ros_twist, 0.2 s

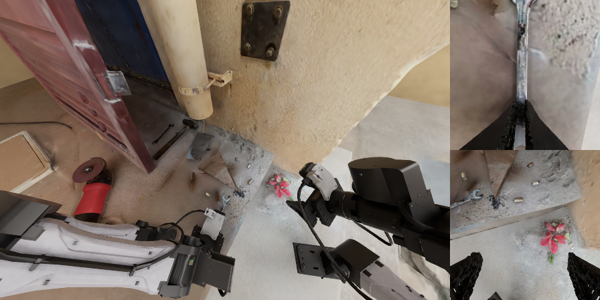R 160 -188 468, 41 44 -79, 73 -68 0, 93. L 44 76 311, 41 -11 -91, -28 -96 -1, 11. Camera 24 6 865, 58 10 -81, 10 -99 -5

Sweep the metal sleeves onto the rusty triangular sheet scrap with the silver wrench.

right_twist: {linear: {x: 0.000, y: 0.000, z: 0.000}, angular: {x: 0.00, y: 0.00, z: 0.00}}
right_gripper: {position: 0.094}
left_twist: {linear: {x: 0.000, y: 0.005, z: 0.105}, angular: {x: 0.02, y: 0.01, z: 0.02}}
left_gripper: {position: 0.000}
